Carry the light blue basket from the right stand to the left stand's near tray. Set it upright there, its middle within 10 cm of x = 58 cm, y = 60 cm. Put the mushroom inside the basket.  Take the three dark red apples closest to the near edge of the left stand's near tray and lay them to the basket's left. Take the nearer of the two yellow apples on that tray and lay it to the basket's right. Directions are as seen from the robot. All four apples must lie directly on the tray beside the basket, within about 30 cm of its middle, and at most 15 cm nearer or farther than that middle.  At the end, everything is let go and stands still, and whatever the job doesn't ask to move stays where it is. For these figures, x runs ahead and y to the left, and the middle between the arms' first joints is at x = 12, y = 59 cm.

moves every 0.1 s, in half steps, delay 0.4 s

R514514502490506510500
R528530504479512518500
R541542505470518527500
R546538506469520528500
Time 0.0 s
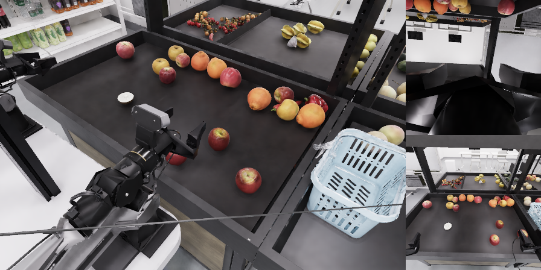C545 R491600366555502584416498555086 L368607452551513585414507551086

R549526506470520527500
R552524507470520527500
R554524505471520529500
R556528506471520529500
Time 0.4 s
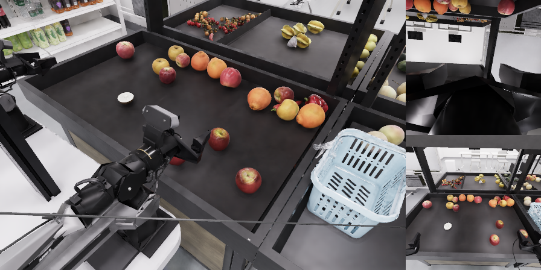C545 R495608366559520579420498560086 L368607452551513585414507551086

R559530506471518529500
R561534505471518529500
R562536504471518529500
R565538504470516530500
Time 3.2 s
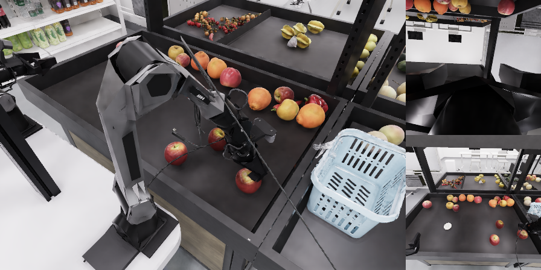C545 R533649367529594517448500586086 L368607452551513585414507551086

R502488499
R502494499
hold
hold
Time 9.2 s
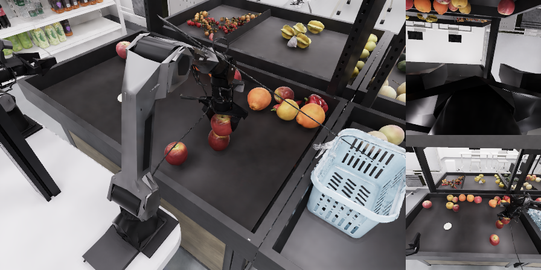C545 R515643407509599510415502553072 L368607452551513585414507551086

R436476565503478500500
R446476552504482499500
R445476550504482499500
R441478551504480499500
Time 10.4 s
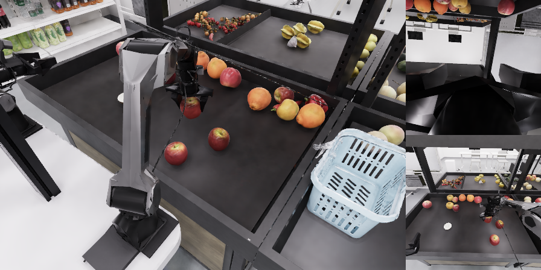C545 R489645430505599510403503523072 L368607452551513585414507551086

R422474545507480500500
R436472537508484501500
R433472534508484501500
R429470535508484501500
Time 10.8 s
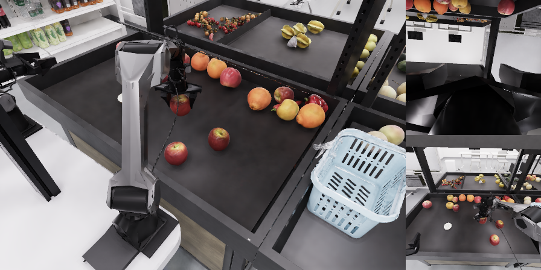C545 R479647436504599510401503512072 L368607452551513585414507551086

R420470539510482500500
R432468533508484501500
R429468532511484502500
R426468534512484503500
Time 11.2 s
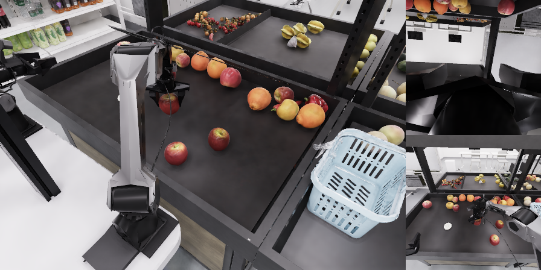C545 R468649441503599511400503503072 L368607452551513585414507551086

R418470538515484504500
R433466534515486504500
R429466535517486503500
R422464540521484505500
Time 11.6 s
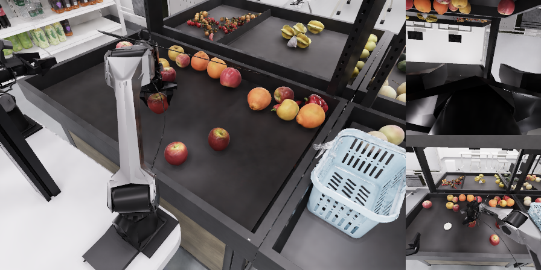C545 R456652445502599512400503493072 L368607452551513585414507551086

R414466546524484505500
R431462541522488506500
R428464540522488506500
R428466540523488508500
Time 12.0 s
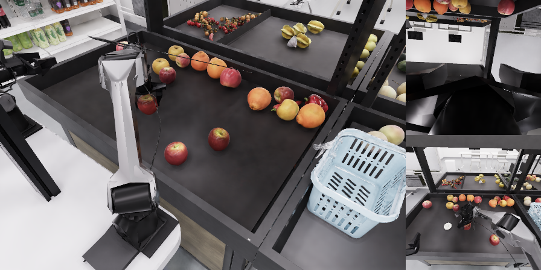C545 R446655448501599513401503485072 L368607452551513585414507551086

R431466541523488508500
R437462539523490508500
R449454535520492507500
R463454534519494506500
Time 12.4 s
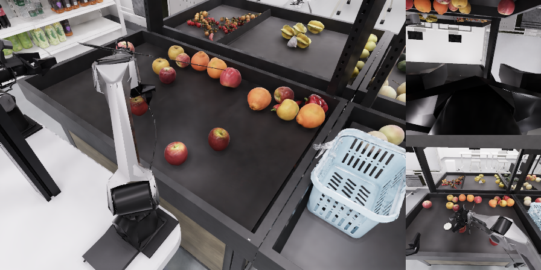C545 R435659451499598518403503477072 L368607452551513585414507551086

R472456533518496507500
R476456532518498507500
R478456531518498507500
R478452531518498507500
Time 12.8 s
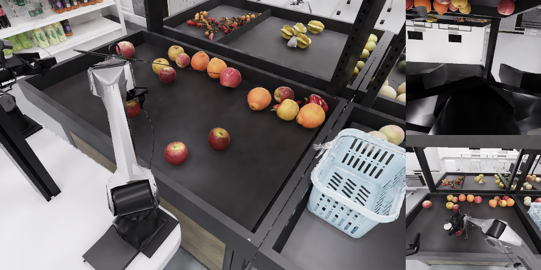C545 R428663453497598521404503473072 L368607452551513585414507551086

R477452529518498507500
R477452529518498507500
R477454529516498505500
R480454527515498507515
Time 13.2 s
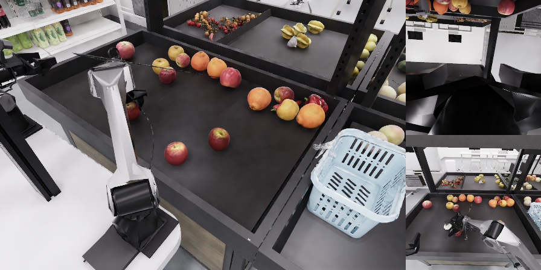C545 R426667453497597522404503472072 L368607452551513585414507551086

R482454526514498505515
R482452523514498505510
R483442525515498507500
R483436527515500507500
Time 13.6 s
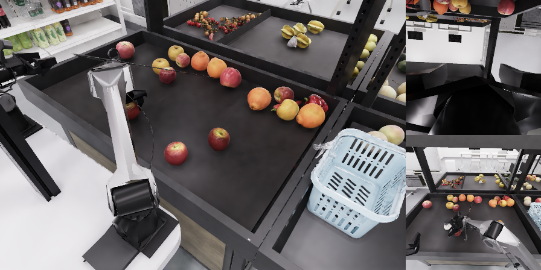C545 R425667454496597524404503471074 L368607452551513585414507551086

R485434526515500507500
R488440524514500505500
R491452519511500505500
R493472510507500502500
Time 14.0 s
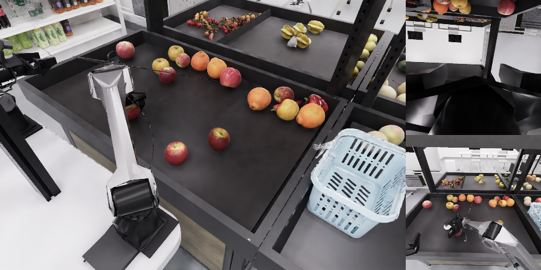C545 R424670454496597523404503471085 L368607452551513585414507551086

R496490505
hold
hold
hold
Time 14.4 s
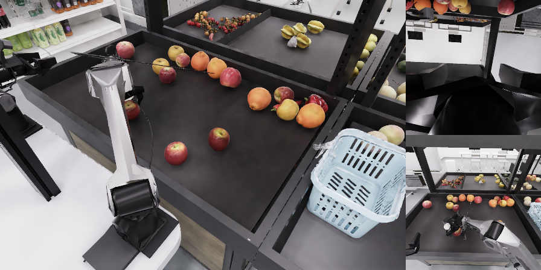C545 R423663457494596529404503471085 L368607452551513585414507551086

hold
R507482492
R511462485
R534454472502506503500
R556458461504512502500
R566472461504514502500
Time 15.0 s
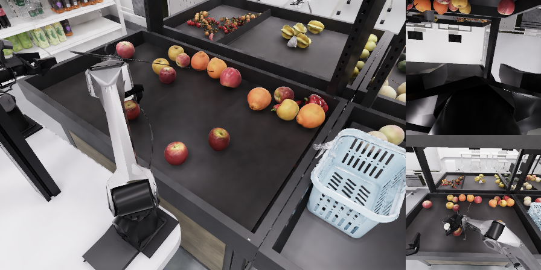C545 R423662457494595529405503470085 L368607452551513585414507551086

R577484463506516501500
R582490462507516502500
R588494460507516502500
R590498461508518501500
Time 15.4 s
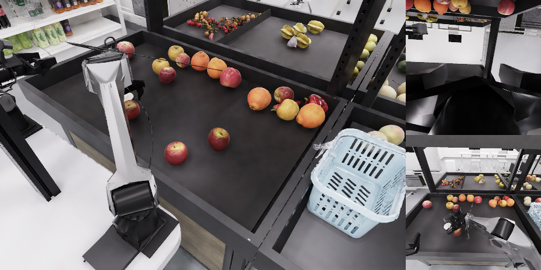C545 R427654453493595532404502473085 L368607452551513585414507551086

R589504462510518500500
R589508462510518500500
R561512475506512501500
R563512474506512501500
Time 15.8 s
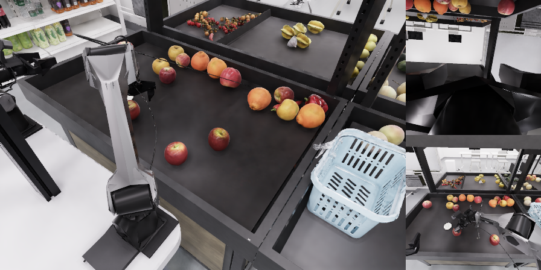C545 R439650447495593537402502482085 L368607452551513585414507551086

R569514469507514500500
R582514460509516498500
R560516471504512499500
R560516471506512498500
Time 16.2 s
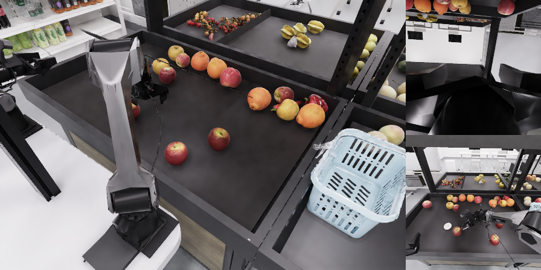C545 R451648442497590543400501491085 L368607452551513585414507551086

R568518467506514498500
R582518460509518498500
R560520471506512498500
R559518469505512496500
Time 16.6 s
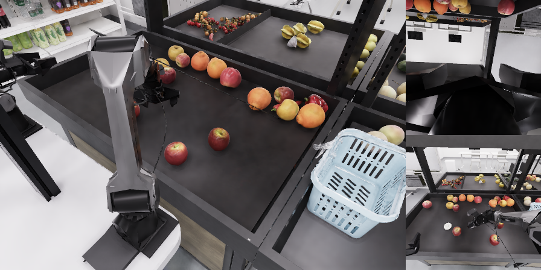C545 R461647438501588547400501499085 L368607452551513585414507551086

R564518465506516498500
R580520456508520497500
R561520468506514498500
R558520467505514496500
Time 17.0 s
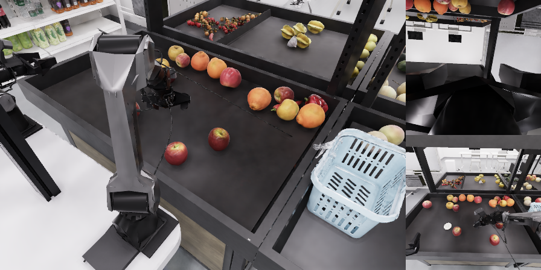C545 R471646433505586551400502507085 L368607452551513585414507551086

R564520463506516498500
R578522455508520497500
R557522466505514496500
R555524467505516496500
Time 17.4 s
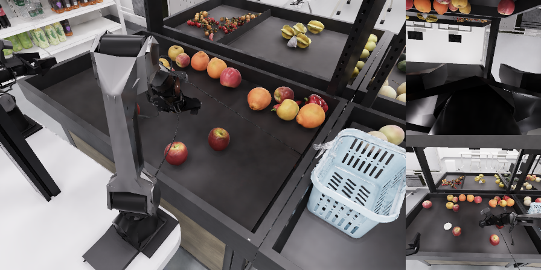C545 R481645428511583555401502517085 L368607452551513585414507551086

R562524462505518496500
R571526455505522496500
R556524464505516496500
R546528471503514498500
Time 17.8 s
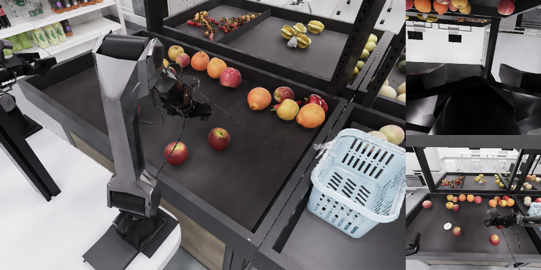C545 R491645422518580558403502526085 L368607452551513585414507551086

R540532473503512498500
R538536474503512500500
R532538476501512502500
R525540479498510501500
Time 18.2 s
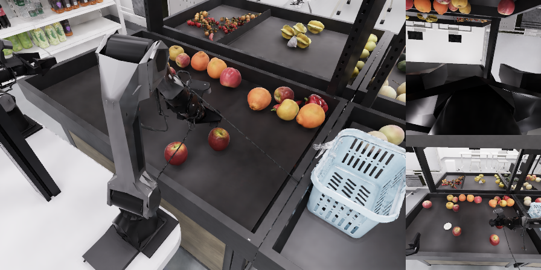C545 R500646417524577559406503535085 L368607452551513585414507551086

R519542481497506502500
R517542480496506501500
R517542480497506502500
R516540481497506502500
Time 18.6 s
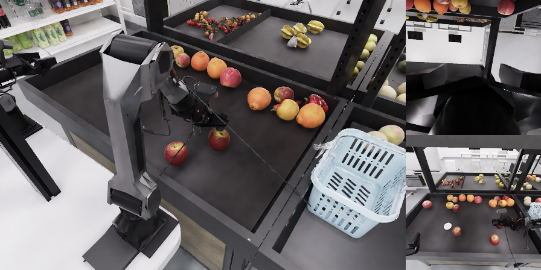C545 R506646414530574560409502542085 L368607452551513585414507551086

R514540482497506502500
R509538486497504502500
R503536488
R502536489494502502500
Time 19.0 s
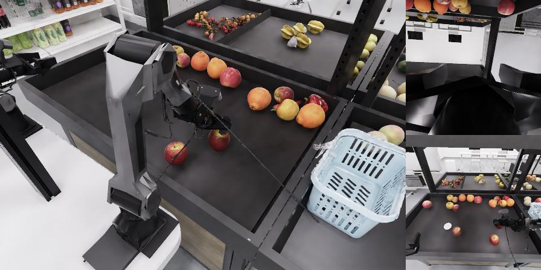C545 R509647413532573560411502545085 L368607452551513585414507551086

R500536490494500502500
R500534490494500502500
R498534491494500502500
R498528491
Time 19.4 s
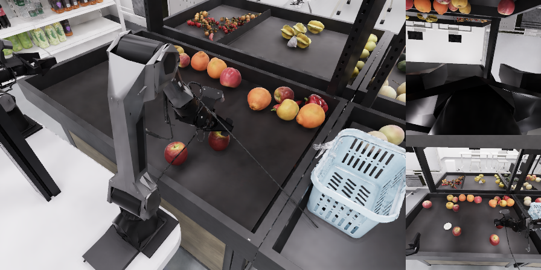C545 R511647412533573560412501547085 L368607452551513585414507551086

R501516494
R500506497
hold
hold
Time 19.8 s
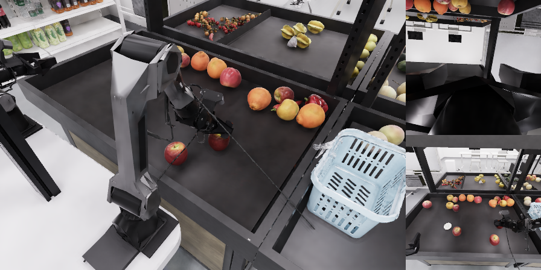C545 R510650411533574559412502547085 L368607452551513585414507551086

hold
R506506495500512510500
R512510493501524522500
R518514491501534529500
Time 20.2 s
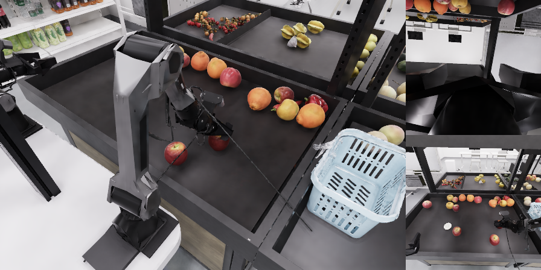C545 R510652411533574558412502547085 L368607452551513585414507551086

R522514493501538532500
R522514496501538532500
R522514496500538530500
R517528503499528523500
R513538511499516513500
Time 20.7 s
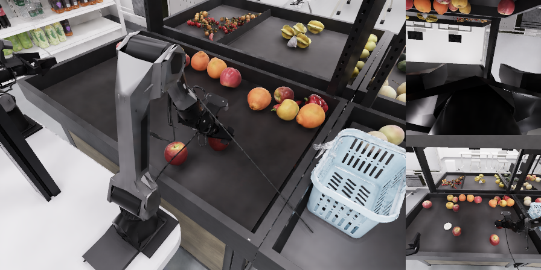C545 R512654409532577554418494558085 L368607452551513585414507551086

R508536514500508507500
R507528517
R507520517
R507516517
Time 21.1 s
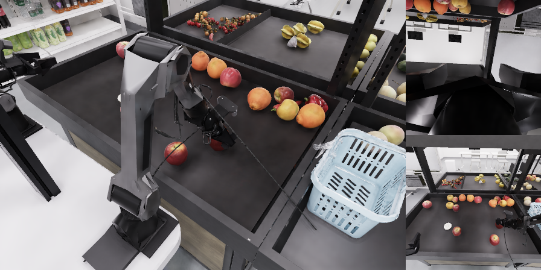C545 R515657408531582548432483571085 L368607452551513585414507551086

R506512518
R506508518
R505508516
R505506516
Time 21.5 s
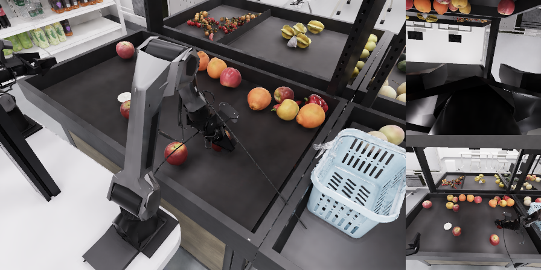C545 R516664409530583547434483573085 L368607452551513585414507551086

R503504515
R502498513
R502492513
R502490513504500499495
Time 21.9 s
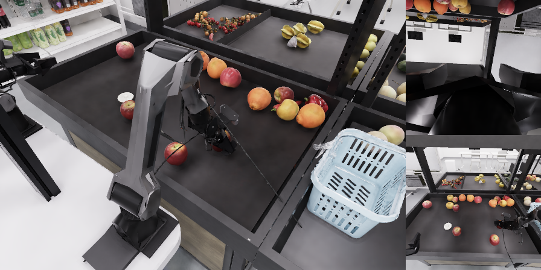C545 R516667410530583547434482573085 L368607452551513585414507551086

R501490512504500499495
R501492512503500500490
R500492510502500499490
R499494506500498500490
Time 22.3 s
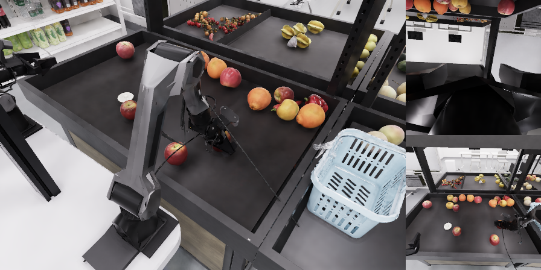C545 R516668411530583547434482573085 L368607452551513585414507551086

R498498501500498500490
R499498498500500500490
R499498498500500500490
R499500498500500500490
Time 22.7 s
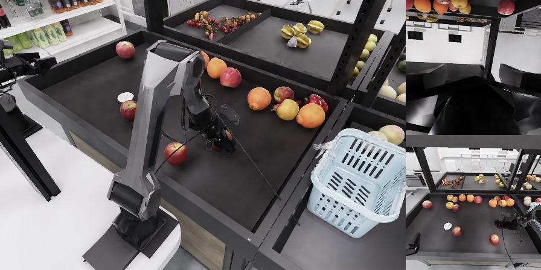C545 R517668412531582548435481573073 L368607452551513585414507551086

R499500498500500500495
R498478504498498501495
R494456509498498501495
R478448531497492502505
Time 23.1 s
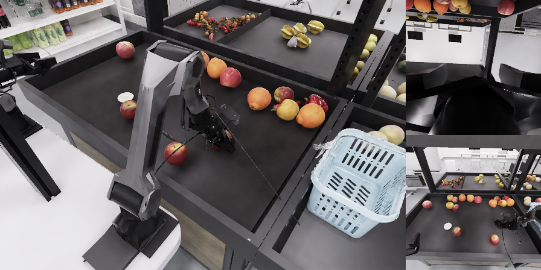C545 R517667412530582548435481573070 L368607452551513585414507551086

R465448553495486504500
R457458559494484505500
R452466560494484505500
R449472562492484503500
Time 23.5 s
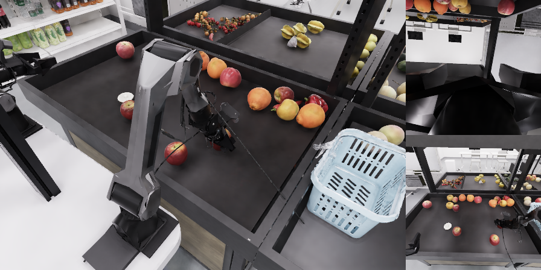C545 R516664412529583547434482573069 L368607452551513585414507551086

R445472567492482503500
R461480548494486502500
R458490544494486502500
R452496546494486502500
